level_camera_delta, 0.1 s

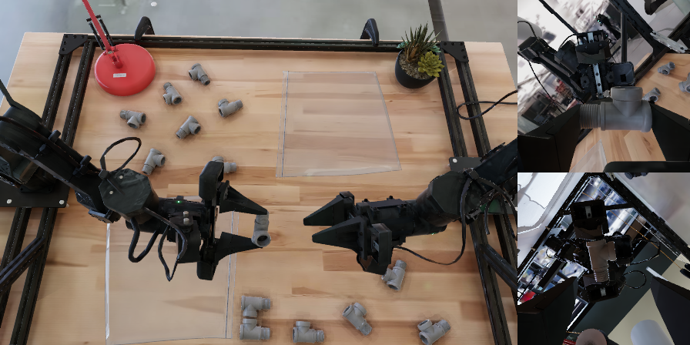R 95 568 150, -99 -1 -12, 9 -78 -62, 58. L 6 572 151, 99 -1 -13, -8 74 -67, 53. Camera 749, 1 92 39, 100 -1 0

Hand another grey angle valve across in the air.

R538514494474492470501 L492521485514513525459
